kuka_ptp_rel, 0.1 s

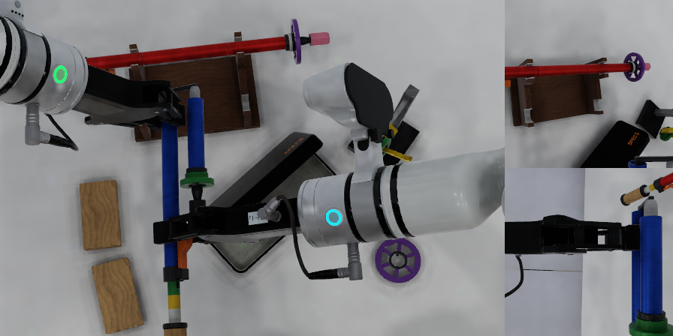R joints 22 109 -107 -99 -103 -63 213, 290 70 209, 12 86 -50, -1 -50 -87, 20. L joints -59 -90 99 61 98 88 156, 398 63 220, 0 -50 -86, -14 -86 50, 15. Camera 152 22 924, 25 -4 -97, -16 -99 0

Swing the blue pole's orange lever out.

R: PTP_REL {A1 -1.75, A2 -0.81, A3 0.28, A4 -2.28, A5 0.38, A6 -0.34, A7 0.53}
R: GRIP(17.9)
L: PTP_REL {A1 0.04, A2 0.08, A3 -0.04, A4 -0.07, A5 -0.06, A6 -0.06, A7 0.14}
L: GRIP(0.0)
